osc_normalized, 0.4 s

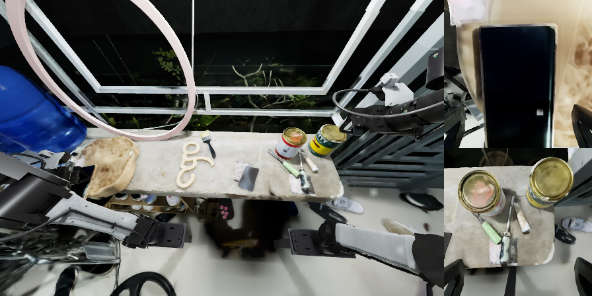R 271 -350 309, 47 -2 -88, -3 -100 1, 98. L 164 662 100, 28 5 -96, 25 -97 3, 98. Camera -25 34 619, 57 5 -82, 5 -100 -3

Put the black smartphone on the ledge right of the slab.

[0.000, 0.000, 0.000, 0.000, 0.000, 0.000, -1.00, 0.001, -0.004, -0.070, 0.000, 0.000, 0.000, -1.00]
